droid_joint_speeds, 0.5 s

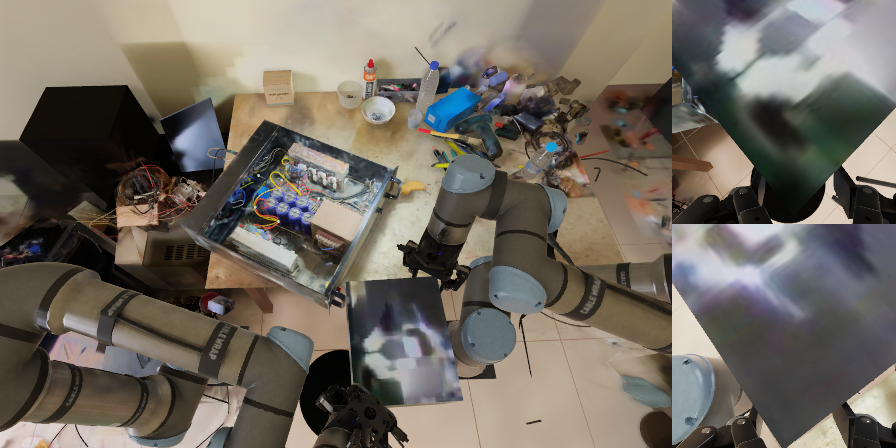R joints -19 -45 -122 -104 109 -75, 99 -199 309, -32 7 -94, 55 82 -13, 61. L joints -198 -75 -115 -72 118 -65, -132 -38 302, 41 -27 -87, -65 -76 -7, 60. Camera -143 5 1075, 47 0 -88, -2 -100 -1

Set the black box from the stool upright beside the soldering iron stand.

[-0.27, -0.14, 0.15, -0.11, -0.03, -0.28, 0.59, 0.15, 0.02, 0.05, 0.01, -0.03, 0.17, 0.59]
